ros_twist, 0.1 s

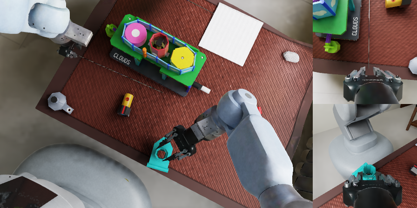R 280 -179 76, -60 39 -70, 56 83 -2, 37. L 447 209 48, 0 0 -100, -100 -5 0, 25. Camera 266 -169 1118, 13 7 -99, 45 -89 0

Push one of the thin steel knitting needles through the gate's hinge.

right_twist: {linear: {x: 0.112, y: 0.217, z: 0.086}, angular: {x: 0.10, y: -1.24, z: 0.21}}
right_gripper: {position: 0.000}
left_twist: {linear: {x: 0.000, y: 0.000, z: 0.000}, angular: {x: 0.00, y: 0.00, z: 0.00}}
left_gripper: {position: 0.024}
